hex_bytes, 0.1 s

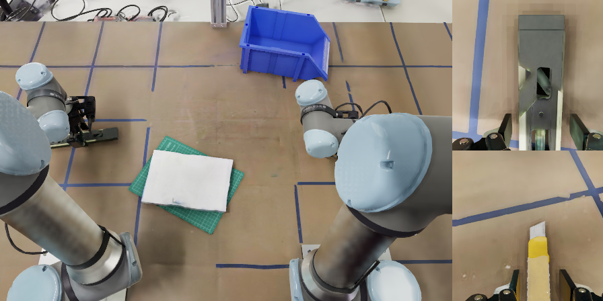R 372 897 435, 49 87 -12, -23 0 -97, 44. L -460 899 482, 0 100 0, 18 0 -98, 62. Camera 916, 1 90 43, 100 -1 0

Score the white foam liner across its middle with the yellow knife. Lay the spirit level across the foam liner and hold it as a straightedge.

7FC80080880080080080F800800800800800800495
